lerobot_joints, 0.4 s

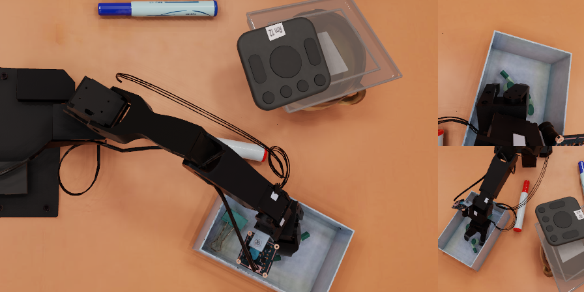R joints 123 48 -23 32 -161, 197 -134 18, 44 -30 -85, -29 -94 18, 24. Camera -23 -113 704, 21 12 -97, 98 -5 20
{"j1.pos": 123.0, "j2.pos": 48.5, "j3.pos": -22.7, "j4.pos": 32.4, "j5.pos": -161.4, "grip.pos": 31}

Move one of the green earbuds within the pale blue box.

{"j1.pos": 123.0, "j2.pos": 48.6, "j3.pos": -22.8, "j4.pos": 31.6, "j5.pos": -161.4, "grip.pos": 0}
